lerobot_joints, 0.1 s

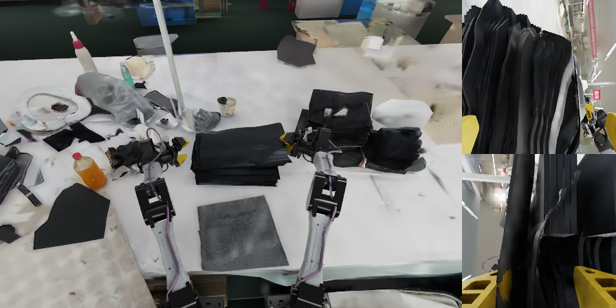R joints -18 153 129 -12 -67 47, 631 -217 195, 58 78 -23, -1 -28 -96, 47. L joints 20 156 127 -6 68 -49, 630 238 165, 60 -77 -21, 1 -25 97, 94. Camera -92 41 970, 65 -1 -76, -3 -100 -1
{"right_j1.pos": -18.0, "right_j2.pos": 153.0, "right_j3.pos": 128.8, "right_j4.pos": -12.4, "right_j5.pos": -66.9, "right_j6.pos": 46.8, "right_grip.pos": 50, "left_j1.pos": 19.8, "left_j2.pos": 156.3, "left_j3.pos": 127.0, "left_j4.pos": -5.9, "left_j5.pos": 68.4, "left_j6.pos": -48.6, "left_grip.pos": 100}

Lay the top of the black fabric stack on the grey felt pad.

{"right_j1.pos": -18.3, "right_j2.pos": 152.6, "right_j3.pos": 129.9, "right_j4.pos": -12.9, "right_j5.pos": -67.9, "right_j6.pos": 48.5, "right_grip.pos": 7, "left_j1.pos": 19.8, "left_j2.pos": 156.3, "left_j3.pos": 127.0, "left_j4.pos": -5.9, "left_j5.pos": 68.4, "left_j6.pos": -48.6, "left_grip.pos": 100}
